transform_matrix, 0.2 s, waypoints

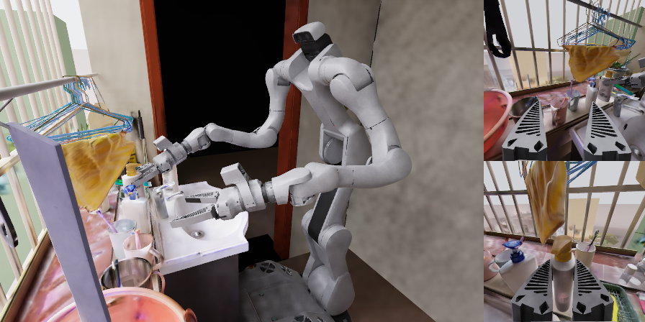R 722 -96 195, 89 27 -38, 30 -96 0, 54. L 575 268 238, 87 -41 -28, -43 -90 0, 119. Base. Camera 633 923 620, -32 -88 -34, -94 34 0
right matrix: 0.358 0.295 0.886 0.722 0.110 -0.955 0.274 -0.096 0.927 -0.001 -0.375 0.195; gripper: 0.054
left matrix: 0.253 -0.426 0.868 0.575 -0.116 -0.905 -0.410 0.268 0.960 0.003 -0.279 0.238; gripper: 0.119
base: 0.000 0.000 0.000

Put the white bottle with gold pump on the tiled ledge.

right matrix: 0.356 0.295 0.887 0.727 0.107 -0.956 0.275 -0.092 0.928 -0.003 -0.372 0.198; gripper: 0.035
